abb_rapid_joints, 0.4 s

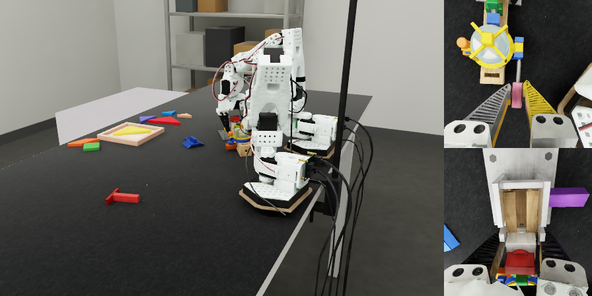R joints 6 8 27 55 -134, 178 -146 25, 1 1 -100, -81 -59 -1, 26. L joints 58 -31 65 23 -73, 75 -67 49, 24 -49 -84, -79 -60 12, 9. Camera -224 738 340, 42 -84 -35, -89 -45 0
T_ROB_R: MoveAbsJ [6.2,7.5,27.3,55.2,-134.0], vmax, fine, tool0;
T_ROB_R: g_MoveTo 25.6;
T_ROB_L: MoveAbsJ [58.4,-30.7,64.9,22.8,-72.9], vmax, fine, tool0;
T_ROB_L: g_MoveTo 8.9;

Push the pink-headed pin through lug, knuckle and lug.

T_ROB_R: MoveAbsJ [6.0,8.4,26.8,56.0,-133.9], vmax, fine, tool0;
T_ROB_R: g_MoveTo 18.1;
T_ROB_L: MoveAbsJ [57.9,-29.0,64.0,22.1,-73.4], vmax, fine, tool0;
T_ROB_L: g_MoveTo 0.0;
